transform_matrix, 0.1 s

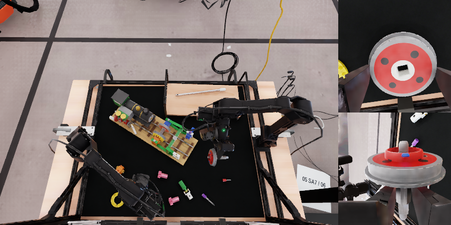R -106 -189 184, -79 7 -61, 61 12 -78, 16. L -267 137 55, 0 0 -100, -21 -98 0, 68. Camera -297 6 1043, 41 1 -91, 1 -100 -1
right matrix: -0.016 0.611 -0.791 -0.106 0.990 0.122 0.074 -0.189 0.141 -0.782 -0.607 0.184; gripper: 0.016
left matrix: 0.978 -0.208 -0.004 -0.267 -0.208 -0.978 0.001 0.137 -0.004 0.000 -1.000 0.055; gripper: 0.068

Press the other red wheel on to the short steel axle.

right matrix: -0.059 0.596 -0.801 -0.104 0.978 0.197 0.074 -0.191 0.202 -0.778 -0.594 0.185; gripper: 0.000
left matrix: 0.973 -0.232 0.004 -0.263 -0.232 -0.971 -0.061 0.129 0.018 0.059 -0.998 0.063; gripper: 0.055
